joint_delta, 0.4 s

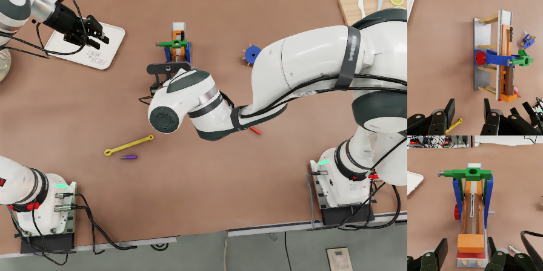R joints 82 17 -8 -116 -56 128 114, 297 34 210, 70 -4 -72, -4 -100 2, 59. L joints -24 -13 5 -139 -42 128 11, 419 258 286, -5 -57 -82, -6 -82 57, 44. Camera -210 -24 1088, 33 -2 -94, -9 -100 -1

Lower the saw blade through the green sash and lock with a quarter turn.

R455362503402647543229499 L500500500500500500500501
